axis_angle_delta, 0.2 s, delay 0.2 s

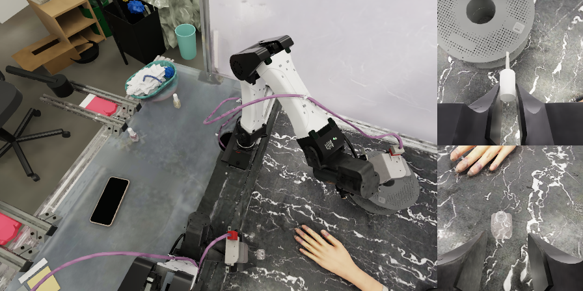R 138 -45 42, 94 29 -18, 30 -95 1, 46. L 344 213 156, 78 35 -52, 39 -92 -4, 14. Camera 76 -138 778, -19 46 -87, 93 37 -1

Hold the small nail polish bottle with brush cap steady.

right position: -6.2 -0.5 2.7; rotation: -0.57 0.37 0.73 13.0; gripper: 4.5
left position: 6.9 7.1 0.1; rotation: 0.18 -0.98 -0.02 22.9; gripper: 0.0
